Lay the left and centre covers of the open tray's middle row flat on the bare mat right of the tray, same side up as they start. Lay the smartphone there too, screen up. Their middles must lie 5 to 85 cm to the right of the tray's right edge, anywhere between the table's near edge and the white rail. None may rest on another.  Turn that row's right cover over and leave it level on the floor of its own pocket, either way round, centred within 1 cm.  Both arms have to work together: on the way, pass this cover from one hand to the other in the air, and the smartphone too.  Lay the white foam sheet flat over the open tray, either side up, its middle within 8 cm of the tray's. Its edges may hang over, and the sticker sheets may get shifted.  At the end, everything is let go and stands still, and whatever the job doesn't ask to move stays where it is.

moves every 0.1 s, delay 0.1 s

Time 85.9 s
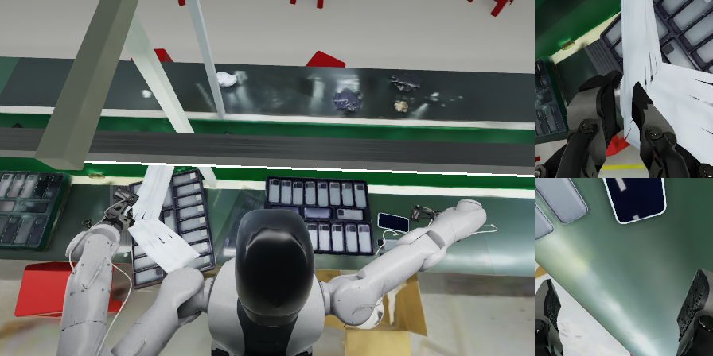C568 R688794308492600503545501589105e626708272 L378723308486574565581546465008e417651197

L500495491500517506493
L503496494500517505493
L505496496501517504493
L517494507501513501493
L527493517501509497493e498490510
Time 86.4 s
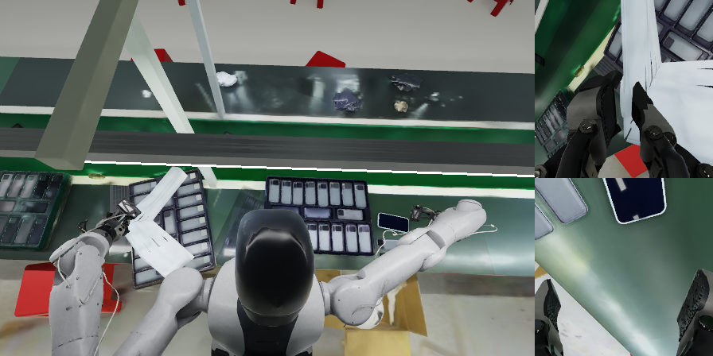C568 R688794308492600503545501589105e626708272 L379721304500574567562552442008e413660191

L525496515500507498493e501485513
L523499515499506498493
L528497519499507497493
L530497522499508497493
L531496522500507497493e496486520
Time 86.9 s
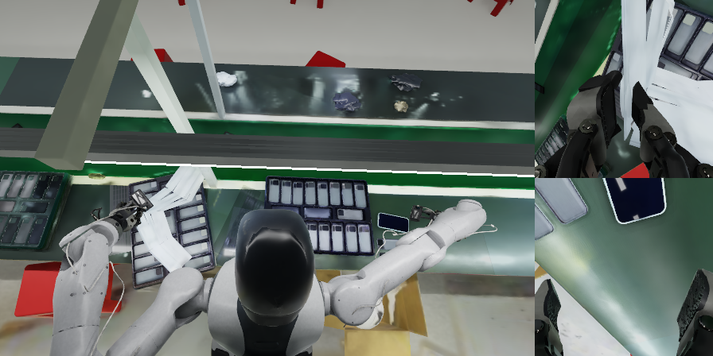C568 R688794308492600503545501589105e626708272 L393719312512574566557549434008e411655197

L530496522500507498493e498485521
L529497520499507498493
L530497521499508497493
L530497521500508497493
L530497520500507498493
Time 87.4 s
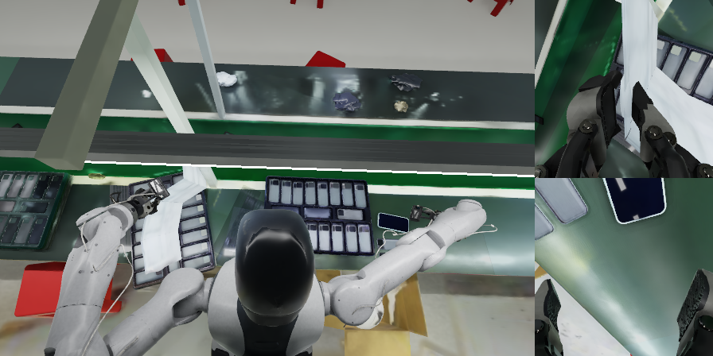C568 R688794308492600503545501589105e626708272 L408717322523574563551546427008e409650206

L531497518499507498493e497490521
L533497518499507497493
L532498517500507497493
L532499516501507499493
L534498515501506500493
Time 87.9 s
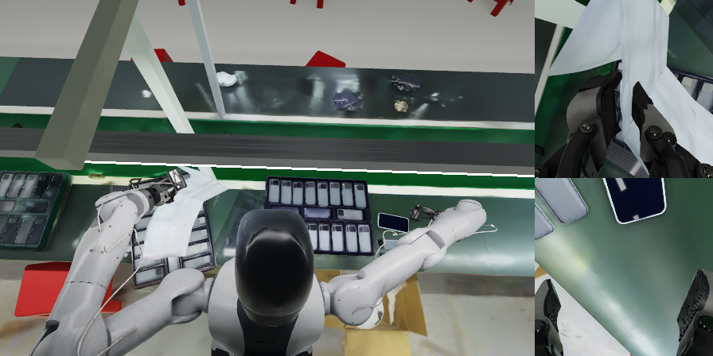C568 R688794308492600503545501589105e626708272 L424715330534573559544543421009e407646217

L533499513500506500493
L534500511500506500493
L535500512501505501493
L534500511501505501493
L535501508500506501493
